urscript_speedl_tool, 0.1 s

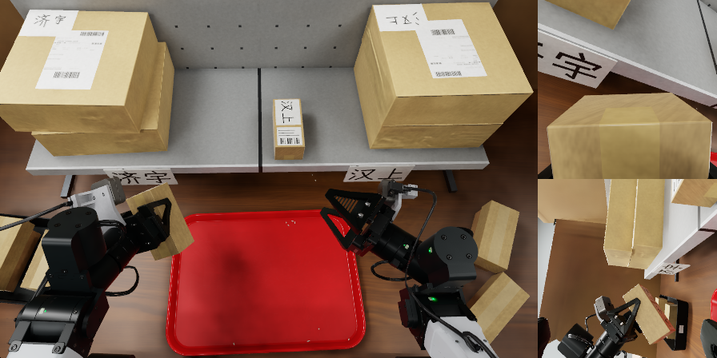R 108 534 224, -82 0 58, 6 100 7, 92. L -206 585 238, 23 53 82, 86 -50 8, 60. Camera 784, 1 89 46, 100 -1 0

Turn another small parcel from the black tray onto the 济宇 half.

speedl(in_tool([-0.004, -0.001, 0.007, 0.00, 0.00, 0.00]), a=5) # right
rq_move(0) # right
speedl(in_tool([-0.125, 0.210, 0.090, -1.10, -0.17, -1.00]), a=5) # left
rq_move(202) # left
